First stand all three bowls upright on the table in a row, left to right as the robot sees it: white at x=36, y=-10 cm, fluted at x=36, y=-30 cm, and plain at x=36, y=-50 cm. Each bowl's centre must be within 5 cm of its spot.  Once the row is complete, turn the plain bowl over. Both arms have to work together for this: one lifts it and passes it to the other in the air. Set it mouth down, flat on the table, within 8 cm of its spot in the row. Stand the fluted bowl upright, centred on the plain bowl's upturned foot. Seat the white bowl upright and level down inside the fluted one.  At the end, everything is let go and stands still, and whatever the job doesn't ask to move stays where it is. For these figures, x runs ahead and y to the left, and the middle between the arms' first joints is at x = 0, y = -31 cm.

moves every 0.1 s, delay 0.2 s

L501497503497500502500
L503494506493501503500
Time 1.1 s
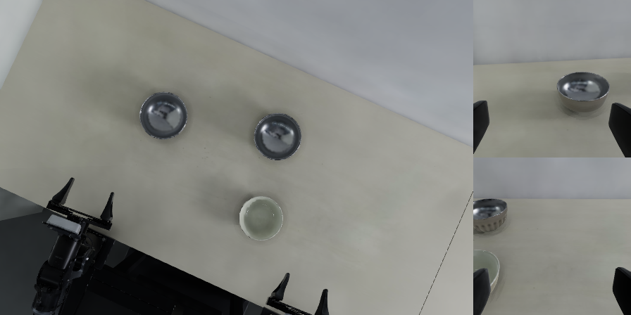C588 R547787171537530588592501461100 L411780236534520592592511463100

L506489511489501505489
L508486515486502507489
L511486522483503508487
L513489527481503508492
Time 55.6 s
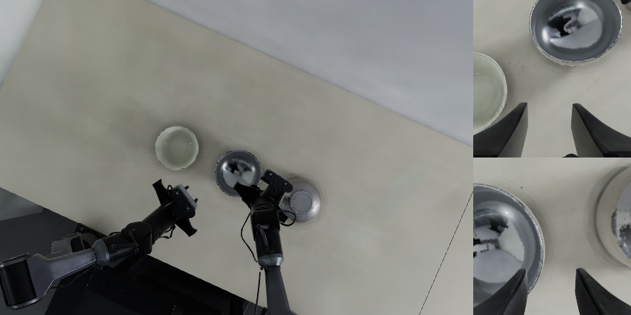C588 R517808229500597523580513442038 L469798231539582542557514419035

R493500502 L491502518504491507500
R494499501 L493504515503493506500
R495499501 L495502511502495504500
R495499501 L497503509502496504500
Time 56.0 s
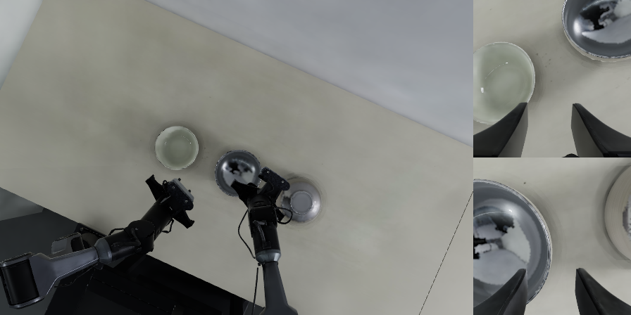C588 R516809230499598522580514441038 L466798236530582548562522425035

R496499500 L498504509502495504500
R497500500 L498505510502495504500
R498500501 L498505510501495504500
L499504509501496504500
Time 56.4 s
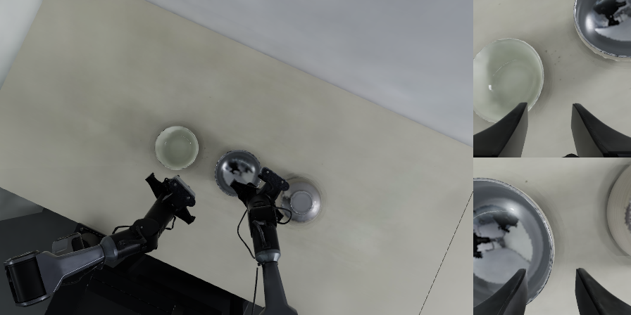C588 R515809230498598522579515440038 L465800238524583550564526427035

L499501507501497503500
L499500506
L499499505
L499499504
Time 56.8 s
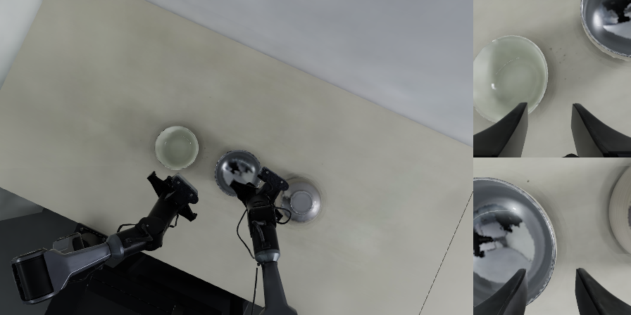C588 R515809230498597523579515440038 L465801239521583551564528428035

L499498504
L499498504
L499499504
L499499502
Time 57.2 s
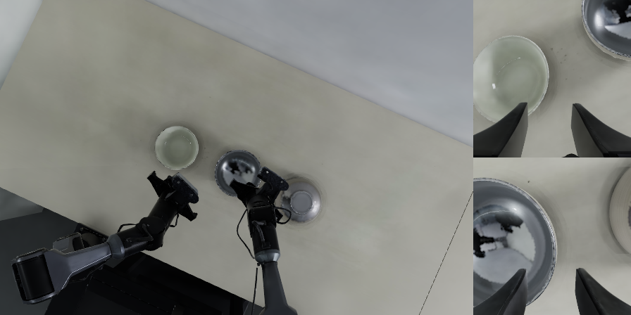C588 R515809230498597523579515440038 L465801239520583552564528429035

hold
hold
hold
hold
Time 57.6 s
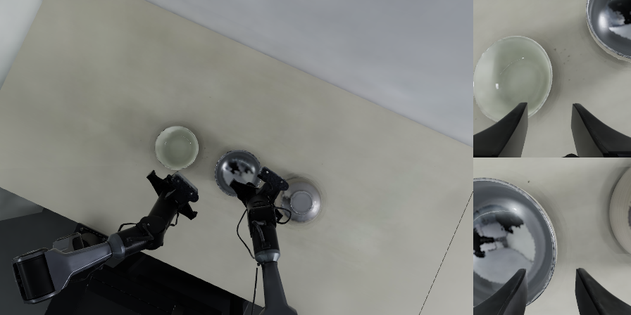C588 R515809230498597523579515440038 L465801240519583552565529430035

R503504502
R506509505
R506517508
R506522510
R506522509
R505520508
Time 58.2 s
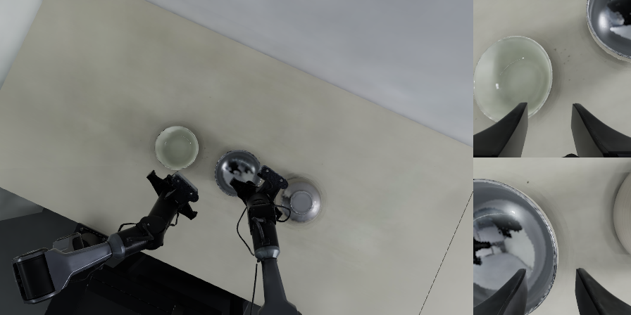C588 R515813232498597522579515440038 L465801240519583552565529430035

R504514505
R504510503
R504505501500499499461
R504503500500499499461
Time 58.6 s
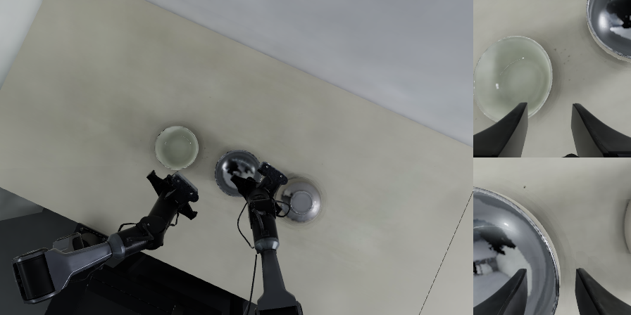C588 R515819234498597523579516440038 L465801240519583552565529430035

R504502499500500499477
R504502499
R504502499
R504502499
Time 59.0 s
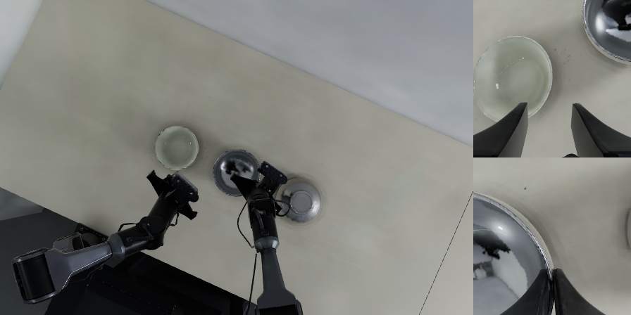C588 R515819234498597523579516440005 L465801240519583552565529430035

R504492499
R504482498
R503473498
R503464499
R502468503
R502477504
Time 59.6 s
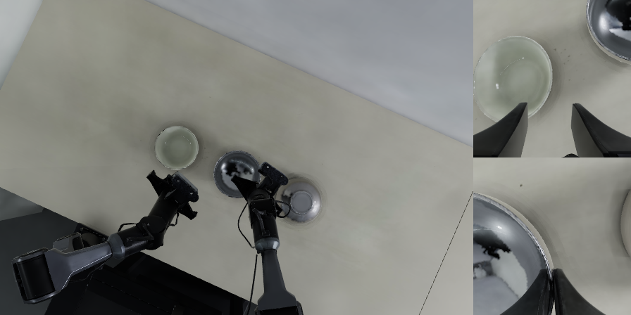C588 R515816233498598520579514440005 L465801240519583552565529430035

R502485503
R502488502
R502488502
R502488503
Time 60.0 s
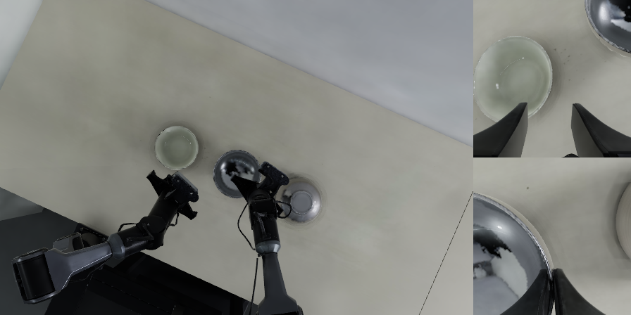C588 R515813233498598521579515440005 L465801240519583552565529430035

R502490503
R501493502
R501497501
hold
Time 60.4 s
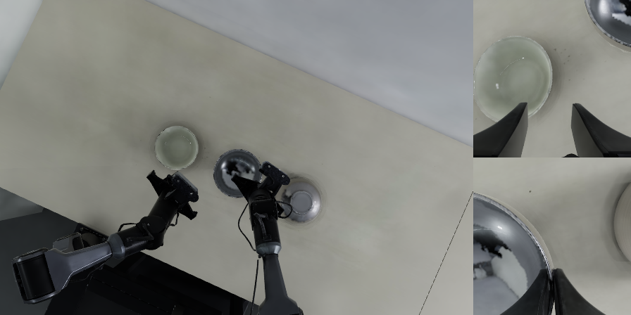C588 R516810234498597523579515440005 L465801240519583552565529430035

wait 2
R503491498500501500496 L502507505
R507483495500503500496 L503514510
R515474490500505500496 L504520513
R522471487500508500496 L506522513
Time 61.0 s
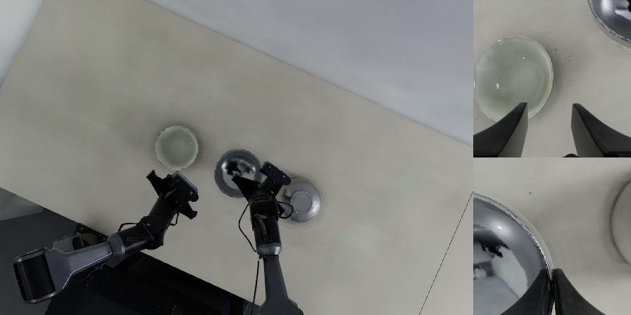C588 R517808233499597522578515440005 L465802241519583553566529430035

R518480490500506500496 L504517508
R521485486499507500496 L503516507
R526487482499507501496 L502517507
R527489481498507501496 L502518507
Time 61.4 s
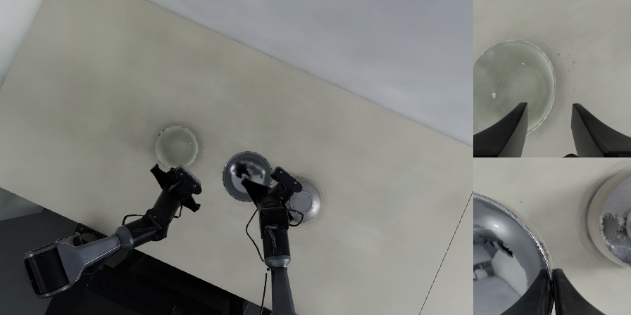C588 R523799230500597524575516435005 L467807245519583553566529431035

R530492479498508500496 L501513504
R531495477498507501496 L500509501
R530497477499507501496 L499506500
R532499477499507501496 L498506499
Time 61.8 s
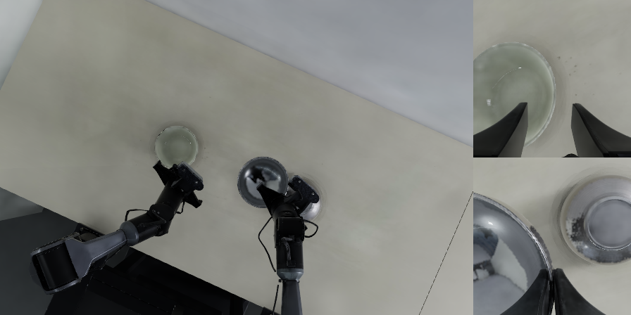C588 R534794224503597524568515428005 L467810247519583553566529431035

R532501477499507501496 L498505499
R530503479499506501496 L498506499
R526506481499506502496 L499505499
R520507485500505502496 L499503500
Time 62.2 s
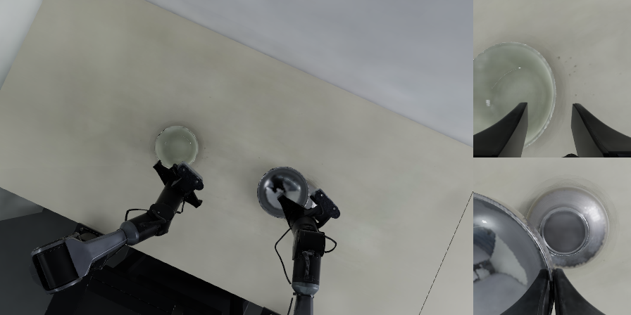C588 R546793216506597523562514423005 L467811247519583553565529430035

R516508488500504502496
R512507492501504501496
R508505496501503501496
R506505498502502501496
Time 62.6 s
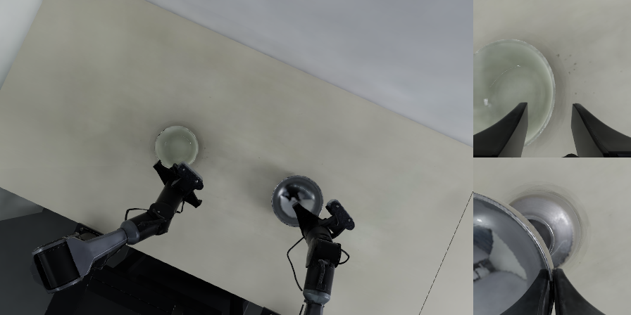C588 R553794211506598520558513420005 L467811247519583552565529430035

R505506498502502501496
R505507498
R504507499501502501496
R504507499
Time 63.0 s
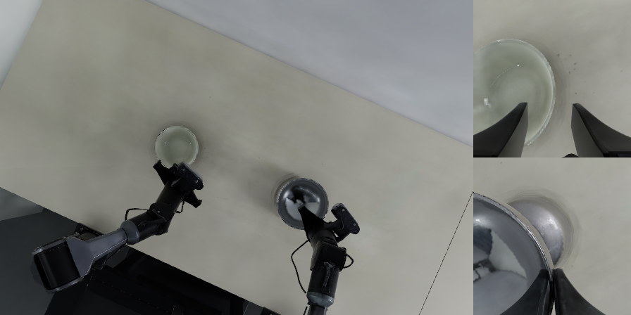C588 R555795209507598521556513419005 L467811247519583552565529430035

R504507499501502502496
R503506500
R500505501
R498504502
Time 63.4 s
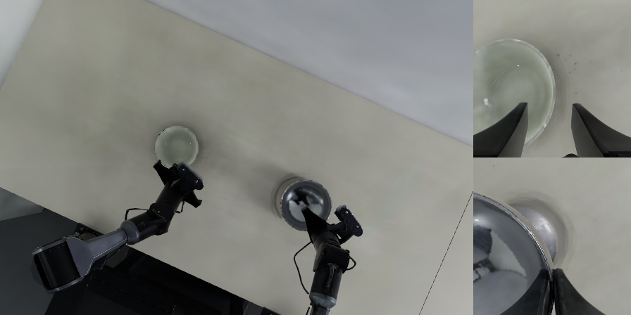C588 R558796208507598520555513418005 L467811247519583552565529430035

R497504502
R497504502
R497504502
R498504502
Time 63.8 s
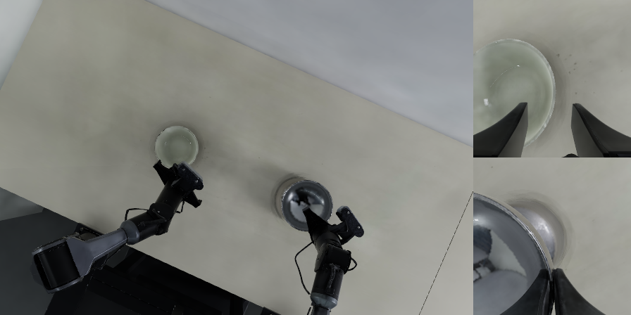C588 R558796208507598521555514417005 L467811247519583552565529430035

R499503502
R499502501
hold
hold
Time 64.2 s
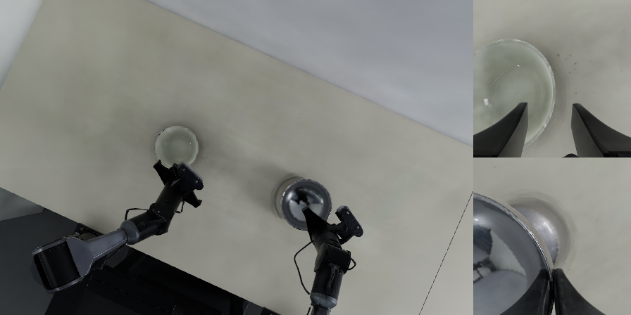C588 R557797209506597522554515417005 L467811247519583552565529430035

hold
R500504501 L504507503
R501507501 L507513506
R501510501 L509518510
R501512501 L511519514
R500510501 L509514513
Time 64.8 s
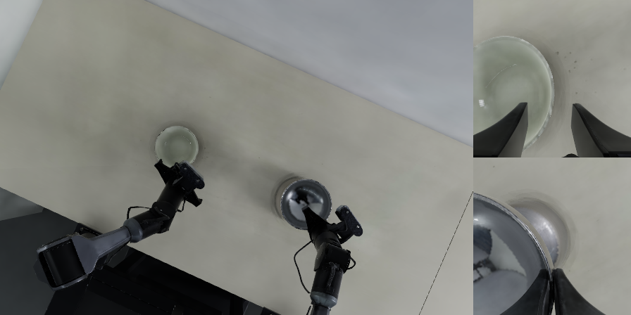C588 R557798209506597522554515417005 L467815248518584552564530429035

R500509501 L508509510
R500505500 L506503506501500498464
R500503500 L505499503501499498464
L504498502501499498479
